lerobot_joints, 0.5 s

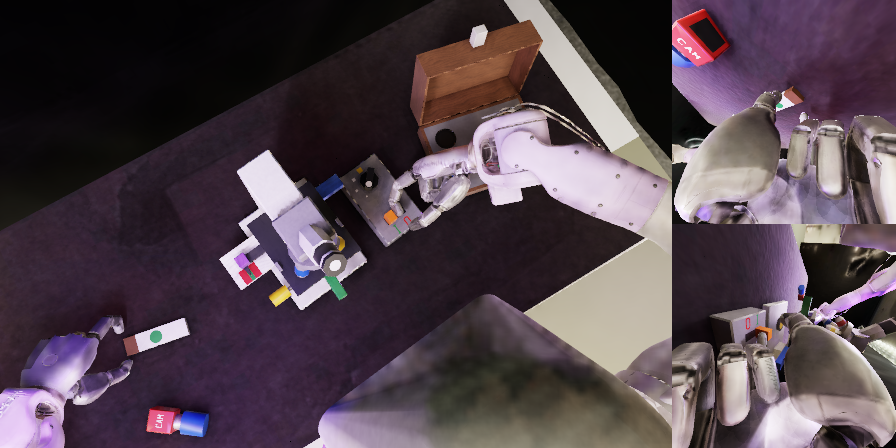R joints 20 -61 57 98 -66 37 -13, 343 -168 72, -42 76 -50, -74 3 67, 35, tips -58 -72 198, -52 -113 197, -28 -76 100, -9 -79 93, 10 -87 83. L joints 95 -61 -50 74 -85 -20 26, 424 359 33, -6 -25 -97, 97 -24 0, 47, tips -55 68 199, -52 124 199, -23 75 103, -3 77 97, 16 85 87. Camera 247 38 952, 17 -11 -98, -54 -84 0
{"right_j1.pos": 19.9, "right_j2.pos": -61.4, "right_j3.pos": 56.6, "right_j4.pos": 98.4, "right_j5.pos": -66.3, "right_j6.pos": 37.0, "right_j7.pos": -12.8, "right_grip.pos": 38, "right_thumb_x.pos": -57.6, "right_thumb_y.pos": -71.8, "right_thumb_z.pos": 198.3, "right_index_x.pos": -51.8, "right_index_y.pos": -112.9, "right_index_z.pos": 197.2, "right_middle_x.pos": -27.6, "right_middle_y.pos": -76.4, "right_middle_z.pos": 99.7, "right_ring_x.pos": -8.8, "right_ring_y.pos": -79.1, "right_ring_z.pos": 93.2, "right_little_x.pos": 9.5, "right_little_y.pos": -86.8, "right_little_z.pos": 82.8, "left_j1.pos": 95.5, "left_j2.pos": -61.2, "left_j3.pos": -49.8, "left_j4.pos": 73.8, "left_j5.pos": -85.1, "left_j6.pos": -19.7, "left_j7.pos": 26.2, "left_grip.pos": 50, "left_thumb_x.pos": -54.8, "left_thumb_y.pos": 68.2, "left_thumb_z.pos": 198.9, "left_index_x.pos": -52.5, "left_index_y.pos": 124.3, "left_index_z.pos": 199.3, "left_middle_x.pos": -22.6, "left_middle_y.pos": 75.3, "left_middle_z.pos": 102.8, "left_ring_x.pos": -2.9, "left_ring_y.pos": 77.2, "left_ring_z.pos": 96.9, "left_little_x.pos": 15.7, "left_little_y.pos": 84.6, "left_little_z.pos": 87.1}

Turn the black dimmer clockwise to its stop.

{"right_j1.pos": 20.8, "right_j2.pos": -64.1, "right_j3.pos": 58.3, "right_j4.pos": 99.5, "right_j5.pos": -62.9, "right_j6.pos": 38.8, "right_j7.pos": -13.8, "right_grip.pos": 40, "right_thumb_x.pos": -57.3, "right_thumb_y.pos": -72.7, "right_thumb_z.pos": 198.0, "right_index_x.pos": -51.5, "right_index_y.pos": -112.1, "right_index_z.pos": 197.0, "right_middle_x.pos": -27.6, "right_middle_y.pos": -76.5, "right_middle_z.pos": 99.6, "right_ring_x.pos": -8.8, "right_ring_y.pos": -79.1, "right_ring_z.pos": 93.2, "right_little_x.pos": 9.5, "right_little_y.pos": -86.9, "right_little_z.pos": 82.7, "left_j1.pos": 95.5, "left_j2.pos": -61.2, "left_j3.pos": -49.8, "left_j4.pos": 73.8, "left_j5.pos": -85.1, "left_j6.pos": -19.7, "left_j7.pos": 26.2, "left_grip.pos": 52, "left_thumb_x.pos": -54.7, "left_thumb_y.pos": 68.3, "left_thumb_z.pos": 198.9, "left_index_x.pos": -52.3, "left_index_y.pos": 124.0, "left_index_z.pos": 199.2, "left_middle_x.pos": -22.6, "left_middle_y.pos": 75.3, "left_middle_z.pos": 102.8, "left_ring_x.pos": -2.9, "left_ring_y.pos": 77.2, "left_ring_z.pos": 96.9, "left_little_x.pos": 15.7, "left_little_y.pos": 84.6, "left_little_z.pos": 87.1}
